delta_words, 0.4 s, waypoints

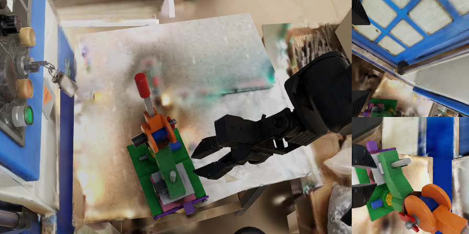R 53 908 251, -61 79 -8, -11 2 99, 28. L -209 511 -73, -32 84 44, 81 0 59, 108. Camera 1039, 0 93 37, 100 0 0

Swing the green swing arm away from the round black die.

R left 28 up 32 near 31 tipaway 3 cw 2 tipright 8 open 1 L open 1
